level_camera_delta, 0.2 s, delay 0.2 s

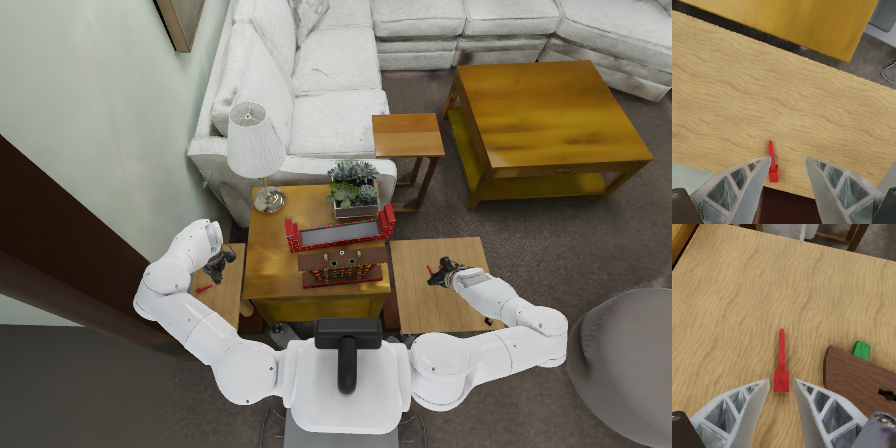R 392 1340 521, -15 87 47, 96 0 29, 26. L -475 1271 496, -16 99 -7, 38 -1 -93, 26. Camera 1389, -1 87 50, 100 1 0

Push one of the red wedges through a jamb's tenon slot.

R500500500500500500499 L457532493498496505499
